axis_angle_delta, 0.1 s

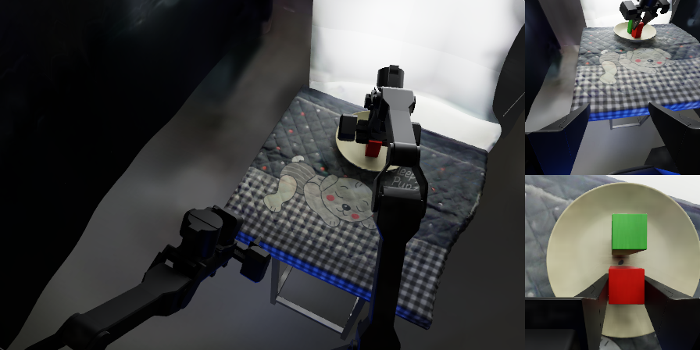R 498 -485 54, 31 -16 -94, -44 -90 1, 28. L 313 -99 118, 54 -64 -55, -76 -65 1, 71. Camera -123 -13 959, 55 -16 -82, -28 -96 0

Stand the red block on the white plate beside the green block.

right gripper: 1.9
left position: 0.0 0.0 0.0; gripper: 7.2
